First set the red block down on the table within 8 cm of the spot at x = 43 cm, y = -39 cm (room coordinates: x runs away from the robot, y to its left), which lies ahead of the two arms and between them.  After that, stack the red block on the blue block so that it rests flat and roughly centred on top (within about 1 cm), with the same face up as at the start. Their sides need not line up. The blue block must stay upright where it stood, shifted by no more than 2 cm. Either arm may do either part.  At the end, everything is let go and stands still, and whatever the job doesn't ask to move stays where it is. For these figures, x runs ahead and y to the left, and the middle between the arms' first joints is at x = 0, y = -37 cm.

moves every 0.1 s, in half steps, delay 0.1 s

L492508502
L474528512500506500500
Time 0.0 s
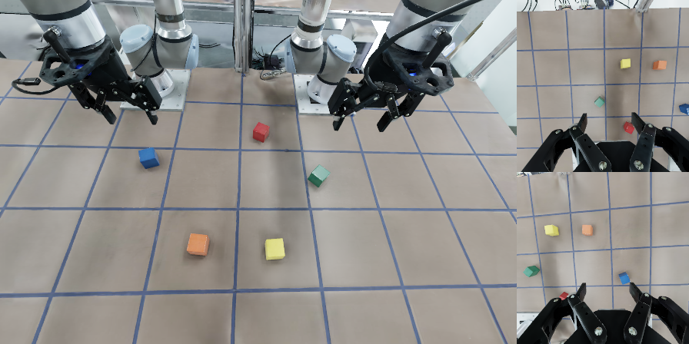C560 R442600338506600495400507502088 L558589330500600497400500498088

L444562528500512500500
L409600551500518500500
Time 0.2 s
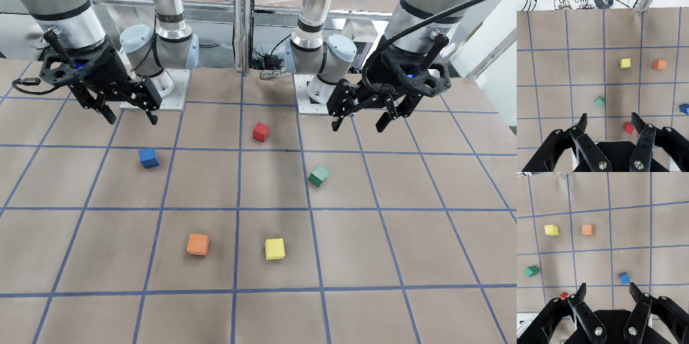C560 R442600338506600495400507502088 L557591331500600497400500499088

L378636580502526499500
L355670612502532499500
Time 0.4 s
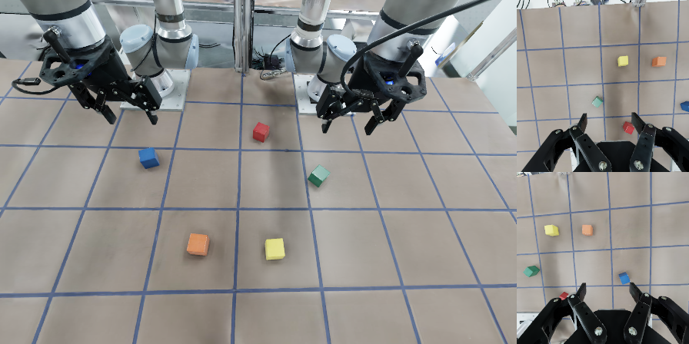C560 R442600338506600495400507502088 L551597334500600497400500503088

L384640597502526499500
L377658624502530499500
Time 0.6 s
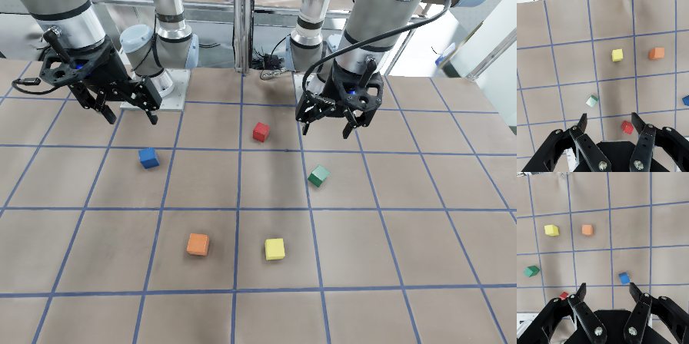C560 R442600338506600495400507502088 L544605339500600498400500508088

L376672654502532499500
L402638629500526500500
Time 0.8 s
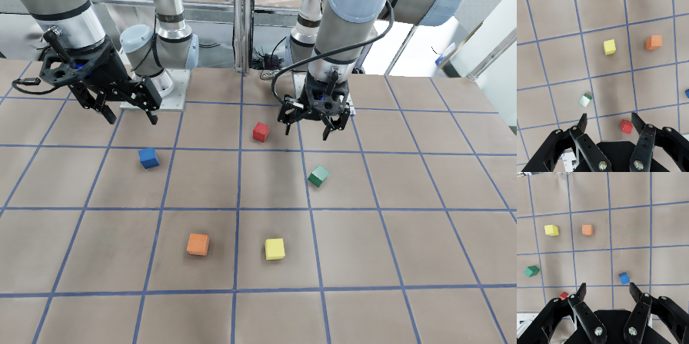C560 R442600338506600495400507502088 L535616347500600498401500515088

L401656661502530499500
L410662683502532499500
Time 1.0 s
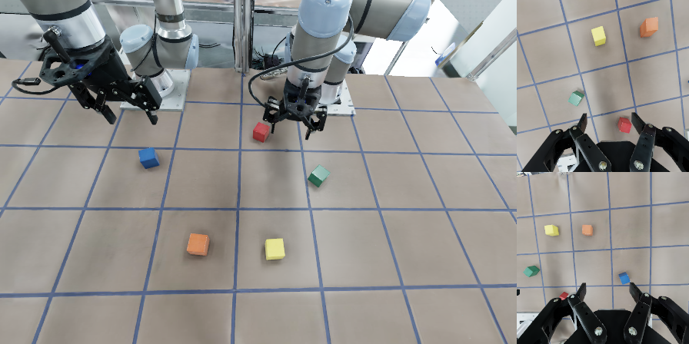C560 R442600338506600495400507502088 L529626356500600499402500521088

L432630651502526499500
L440636672502528499500
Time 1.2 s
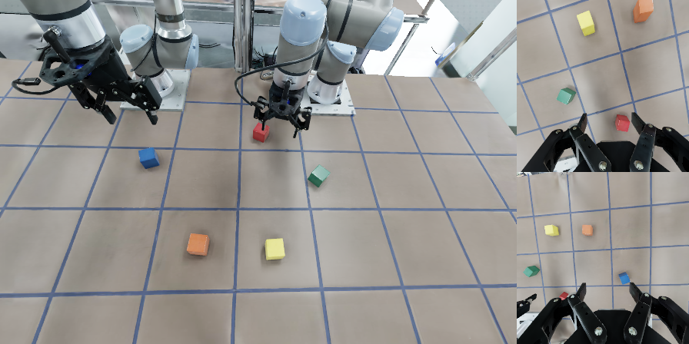C560 R442600338506600495400507502088 L524633364500600499403500526088

L453634678500528500500
L463630683500528500500
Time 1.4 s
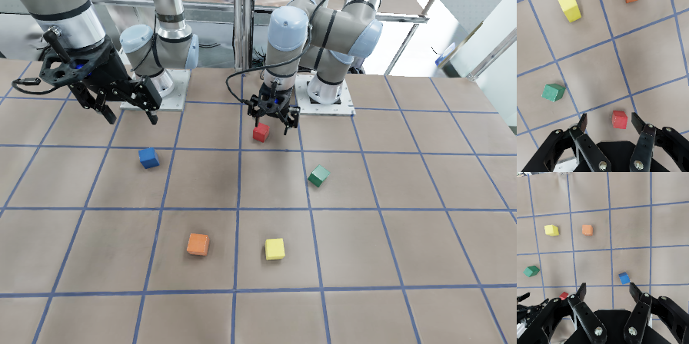C560 R442600338506600495400507502088 L521641374500600500405500531088

L473616670500526500500
L483590635500520500500
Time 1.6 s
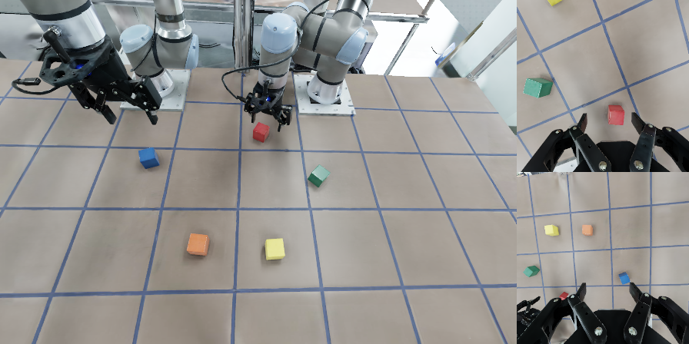C560 R442600338506600495400507502088 L518649384500600500407500537088

L493558590500512500500
L496534554500508500500
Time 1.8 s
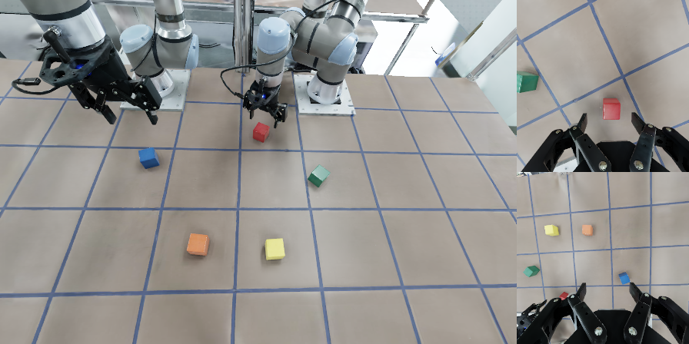C560 R442600338506600495400507502088 L517656395500600500409500542088

L498516528
L500506513
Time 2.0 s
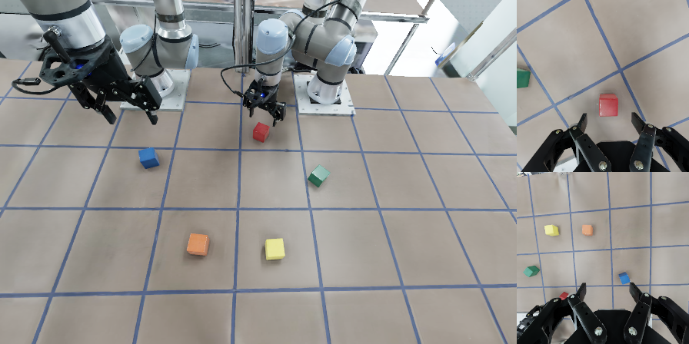C560 R442600338506600495400507502088 L517658398500600500410500543088

L500502506
hold
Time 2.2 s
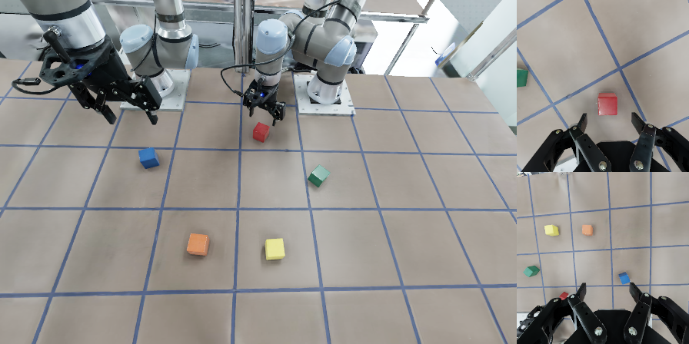C560 R442600338506600495400507502088 L517658398500600500410500543088

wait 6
L500512500
L499524498
L499536498
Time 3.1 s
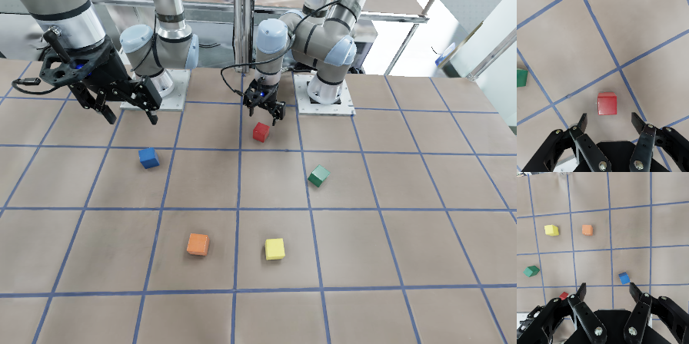C560 R442600338506600495400507502088 L517659399500600500410500543088

L499534498
L501538497
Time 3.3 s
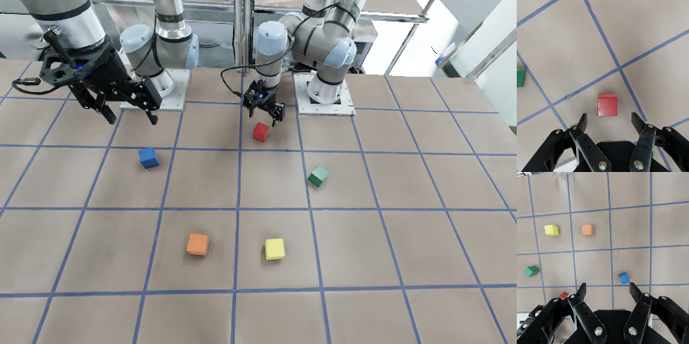C560 R442600338506600495400507502088 L516660398500600500410500544088

L501542497
L501546497
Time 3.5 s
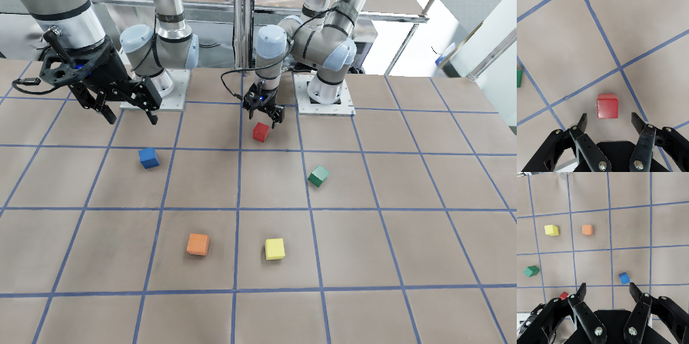C560 R442600338506600495400507502088 L516663398500600500410500544088

L501538497
L501540497502500499492
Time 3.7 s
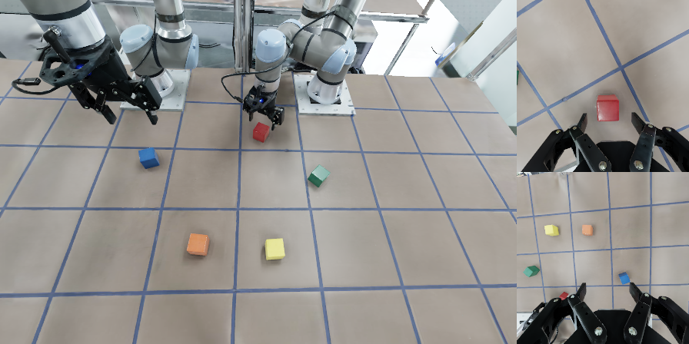C560 R442600338506600495400507502088 L516666398500600500410500544088

L500542500502500499492
L500540500500500500492
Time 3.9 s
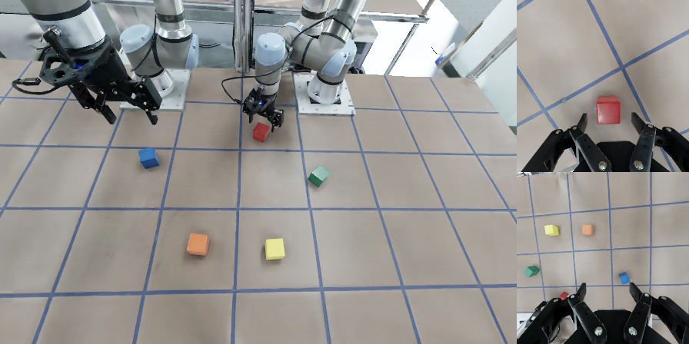C560 R442600338506600495400507502088 L516668398500600500410500544088

L500538500500500500485
L500532500500500500492
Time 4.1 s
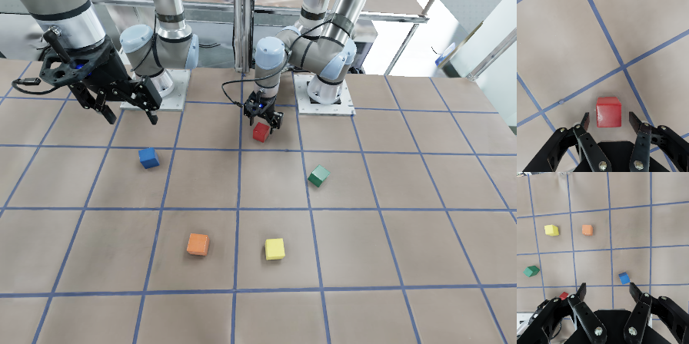C560 R442600338506600495400507502088 L516670398500600500410500544080

L500524500500500500486
L500516500500500500486
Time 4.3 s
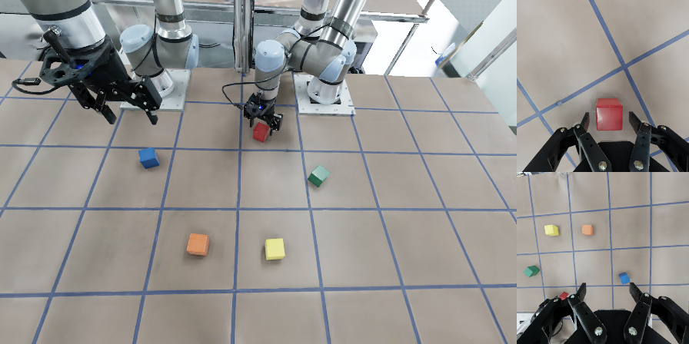C560 R442600338506600495400507502088 L516672398500600500410500544076

L500510500502500499487
L501508502502500499488
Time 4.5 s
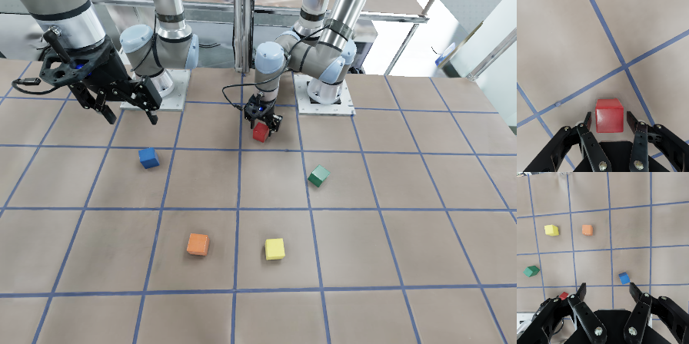C560 R442600338506600495400507502088 L516673398500600500410500544066

L501504502502500499472
L500504500500500500473
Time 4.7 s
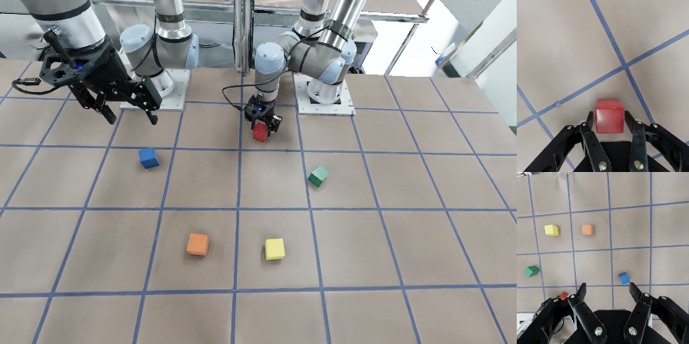C560 R442600338506600495400507502088 L516673398500600500410500544060

L500502500500500500478
L500502500500500500479
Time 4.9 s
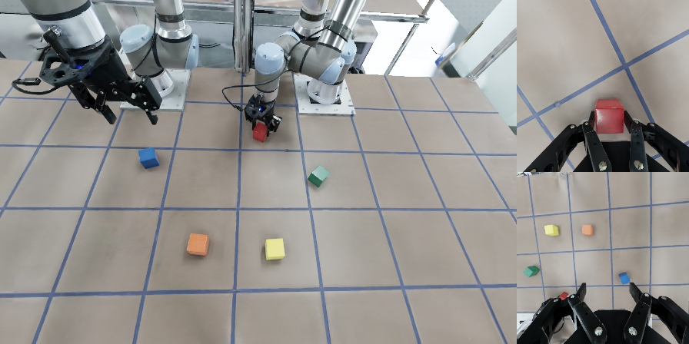C560 R442600338506600495400507502088 L516673398500600500410500544055

L500502500500500500489
L502502499500500500488
